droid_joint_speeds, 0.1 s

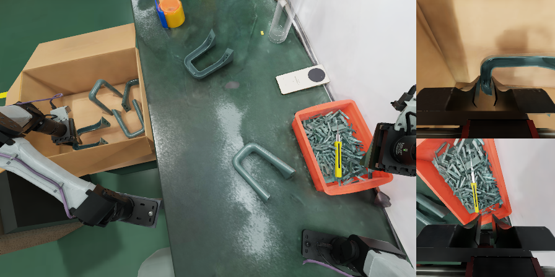R joints -3 69 55 -56 1 -1, 225 -324 122, 32 -3 -95, -3 -100 2, 26. L joints 60 147 91 -27 2 37, 203 691 -150, 10 9 -99, 40 -92 -4, 26. Camera 86 14 610, 27 13 -95, 17 -98 -8

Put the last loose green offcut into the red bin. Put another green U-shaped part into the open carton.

[0.01, -0.05, -0.04, 0.04, 0.01, 0.01, 0.70, -0.01, 0.07, 0.04, 0.02, -0.01, -0.01, 1.00]
